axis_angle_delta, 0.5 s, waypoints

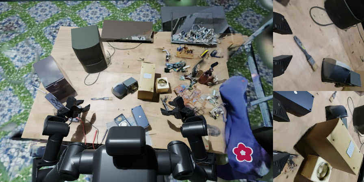R 363 -253 147, 50 46 -74, 61 -79 -8, 73. L 397 323 123, 60 -28 -75, -54 -84 -11, 49. Camera -11 -50 1244, 41 0 -91, -1 -100 -1

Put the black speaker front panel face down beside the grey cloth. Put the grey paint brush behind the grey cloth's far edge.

right position: -0.6 11.9 -0.4; rotation: -0.47 0.04 0.88 32.7; gripper: 7.3
left position: 3.6 -2.4 -3.0; rotation: 0.51 0.41 -0.75 28.8; gripper: 4.9
